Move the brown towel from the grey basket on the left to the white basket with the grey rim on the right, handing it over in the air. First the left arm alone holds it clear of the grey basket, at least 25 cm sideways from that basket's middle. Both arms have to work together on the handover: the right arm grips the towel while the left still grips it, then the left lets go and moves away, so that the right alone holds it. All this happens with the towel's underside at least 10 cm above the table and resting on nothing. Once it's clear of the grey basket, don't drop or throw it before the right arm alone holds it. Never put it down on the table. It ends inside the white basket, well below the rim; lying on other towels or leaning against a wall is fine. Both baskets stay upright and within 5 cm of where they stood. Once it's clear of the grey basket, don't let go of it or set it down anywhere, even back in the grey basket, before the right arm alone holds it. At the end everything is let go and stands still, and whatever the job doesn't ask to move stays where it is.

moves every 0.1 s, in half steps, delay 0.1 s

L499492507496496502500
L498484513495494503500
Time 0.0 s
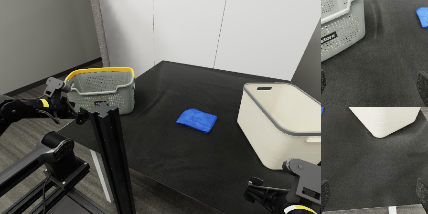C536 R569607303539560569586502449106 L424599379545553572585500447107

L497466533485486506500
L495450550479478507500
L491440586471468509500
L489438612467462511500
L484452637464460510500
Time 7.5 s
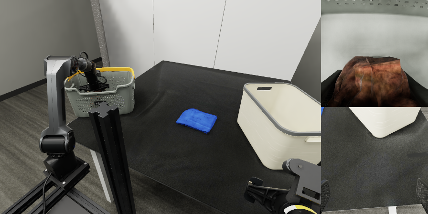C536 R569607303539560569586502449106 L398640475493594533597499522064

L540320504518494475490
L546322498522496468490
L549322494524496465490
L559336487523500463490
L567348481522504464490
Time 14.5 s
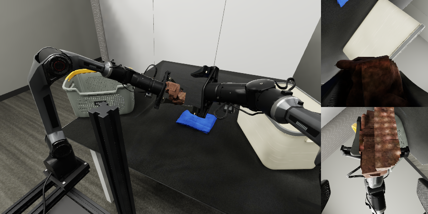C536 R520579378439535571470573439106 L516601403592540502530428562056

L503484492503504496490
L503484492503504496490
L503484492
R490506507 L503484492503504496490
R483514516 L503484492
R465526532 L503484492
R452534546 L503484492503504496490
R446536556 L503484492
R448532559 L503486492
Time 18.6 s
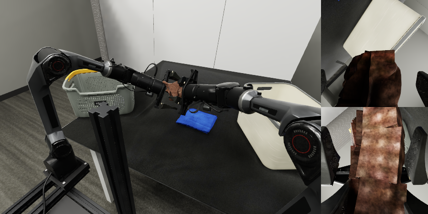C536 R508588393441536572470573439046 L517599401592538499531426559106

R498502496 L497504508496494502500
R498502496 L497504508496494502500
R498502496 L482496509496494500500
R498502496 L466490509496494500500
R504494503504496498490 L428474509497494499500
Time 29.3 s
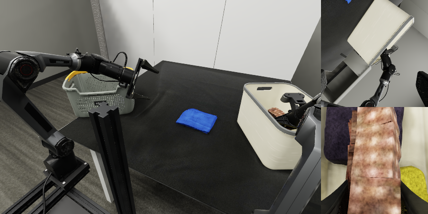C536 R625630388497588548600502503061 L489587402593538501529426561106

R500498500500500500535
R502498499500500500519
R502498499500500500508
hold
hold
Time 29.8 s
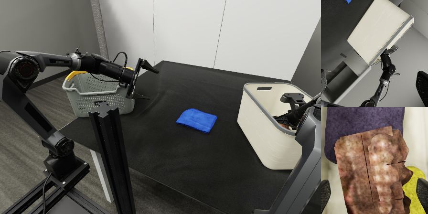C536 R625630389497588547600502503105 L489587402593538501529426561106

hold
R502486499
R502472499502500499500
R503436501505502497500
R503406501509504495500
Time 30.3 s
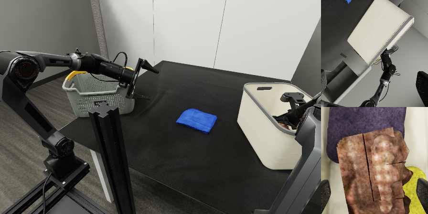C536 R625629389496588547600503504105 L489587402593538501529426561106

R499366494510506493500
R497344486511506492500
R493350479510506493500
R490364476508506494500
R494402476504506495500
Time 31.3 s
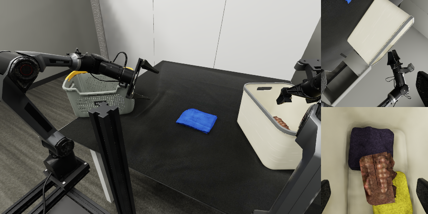C536 R622595386501584554600498502105 L489587402593538501529426561106

R510486493
R510486493
R510486493
R508486494
R508486494
R508486494
R508486494
R510486493
R508488494
R507492496
R504494498
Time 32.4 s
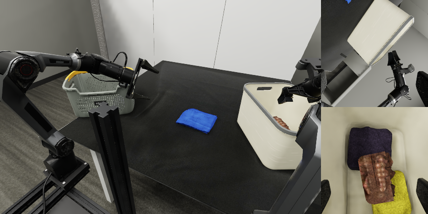C536 R622594386502584555600497501105 L489587402593538501529426561106

R504494498
R504496498
R504496498
R504496498
R504496498
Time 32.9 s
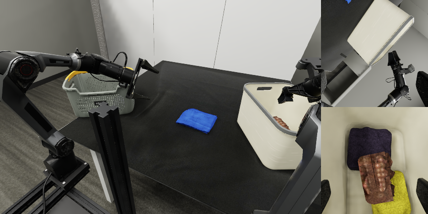C536 R622593386502584555600497501105 L489587402593538501529426561106

R504496498
R503498496
R504498498
R504498498
R504498498
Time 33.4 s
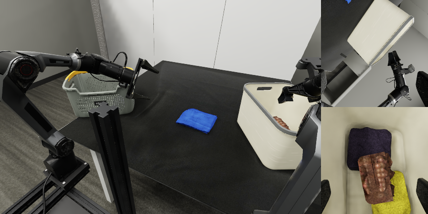C536 R622593386502584555600497501105 L489587402593538501529426561106

R504498498
R504498498
hold
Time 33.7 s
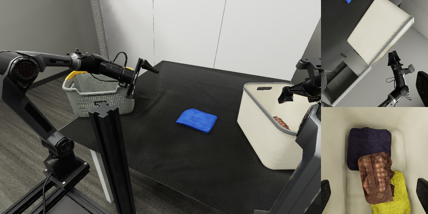C536 R622593386502584555600497501105 L489587402593538501529426561106

done
